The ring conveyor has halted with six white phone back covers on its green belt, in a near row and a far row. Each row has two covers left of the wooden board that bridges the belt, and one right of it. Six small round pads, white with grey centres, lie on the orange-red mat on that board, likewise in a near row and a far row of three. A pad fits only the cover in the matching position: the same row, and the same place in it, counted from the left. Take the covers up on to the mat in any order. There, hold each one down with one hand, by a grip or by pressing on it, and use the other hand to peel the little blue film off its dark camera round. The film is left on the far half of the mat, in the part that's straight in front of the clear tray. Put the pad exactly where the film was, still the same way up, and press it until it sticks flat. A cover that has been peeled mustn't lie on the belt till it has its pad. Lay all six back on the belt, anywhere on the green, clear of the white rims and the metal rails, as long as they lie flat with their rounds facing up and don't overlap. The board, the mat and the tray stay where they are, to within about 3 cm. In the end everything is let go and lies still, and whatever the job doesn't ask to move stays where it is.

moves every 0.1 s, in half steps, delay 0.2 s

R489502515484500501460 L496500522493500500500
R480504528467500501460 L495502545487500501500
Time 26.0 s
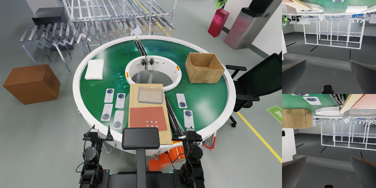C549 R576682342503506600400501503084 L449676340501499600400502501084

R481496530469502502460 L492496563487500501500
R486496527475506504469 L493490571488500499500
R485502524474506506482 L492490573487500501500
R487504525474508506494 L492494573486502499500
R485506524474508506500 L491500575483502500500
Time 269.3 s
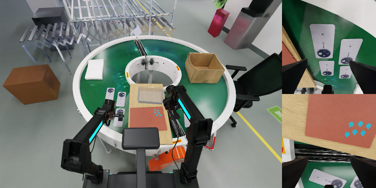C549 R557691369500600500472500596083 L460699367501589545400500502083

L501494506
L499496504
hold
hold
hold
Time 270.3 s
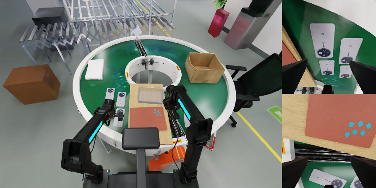C549 R557691369500600500472500596083 L460699368501589545400500503083

hold
hold
hold
hold
hold
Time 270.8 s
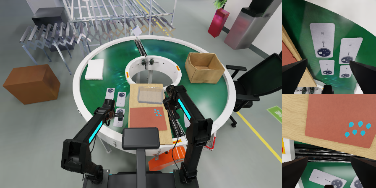C549 R557691369500600500472500596083 L460699368501589546400500502083

done
